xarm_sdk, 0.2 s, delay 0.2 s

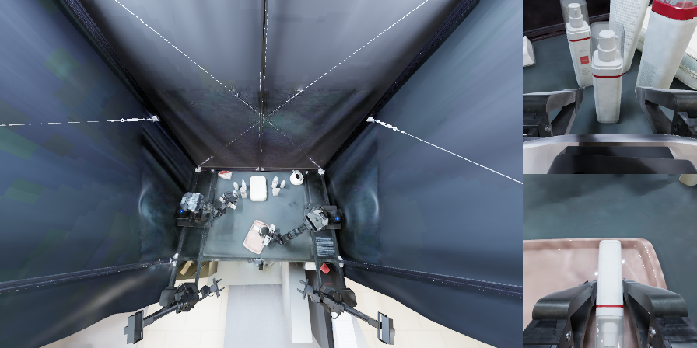R -117 -9 22, 35 68 -65, 89 -46 -1, 28. L 161 214 55, 80 -45 -40, -49 -87 0, 53. Camera -226 8 1254, 44 -1 -90, 1 -100 2
right.set_servo_cartesian([-116.6, -8.7, 21.7, -179.3, -49.5, 61.9])
right.set_gripper_position(385)
left.set_servo_cartesian([161.0, 213.7, 54.6, 179.8, -66.2, -29.2])
left.set_gripper_position(740)

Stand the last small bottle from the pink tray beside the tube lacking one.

right.set_servo_cartesian([-116.4, -8.6, 21.6, -179.3, -49.5, 62.0])
right.set_gripper_position(0)
left.set_servo_cartesian([149.9, 220.5, 59.7, 179.8, -66.2, -29.2])
left.set_gripper_position(755)
